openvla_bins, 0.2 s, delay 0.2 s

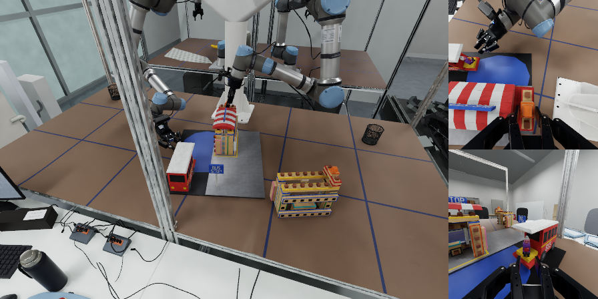R -250 -10 1228, 62 65 -44, -77 40 -50, 38. L 22 -259 1324, -26 74 62, 8 -62 78, 42. Camera 842, 0 -78 -62

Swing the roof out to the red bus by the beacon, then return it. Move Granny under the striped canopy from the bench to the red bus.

128 128 128 128 128 128 111 132 116 119 128 128 128 121
